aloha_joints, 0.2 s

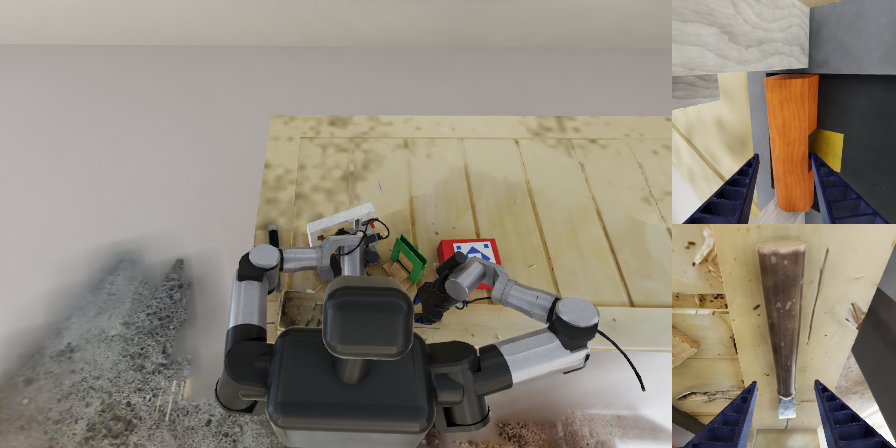R joints -51 -89 64 -125 -94 53 41, 254 -213 68, -3 28 -96, -100 -7 1, 50. L joints -83 26 -81 -83 41 78 72, 504 24 58, 57 7 -82, -76 -32 -56, 46. Camera -134 11 1269, 51 3 -86, 2 -100 -2
[-1.445, 0.452, -1.414, -1.440, 0.707, 1.358, 1.258, 0.44, -0.897, -1.561, 1.109, -2.184, -1.639, 0.927, 0.720, 0.49]

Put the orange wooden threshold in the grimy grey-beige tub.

[-1.425, 0.423, -1.429, -1.352, 0.691, 1.299, 1.281, 0.46, -0.941, -1.642, 1.054, -2.208, -1.752, 0.979, 0.643, 0.68]
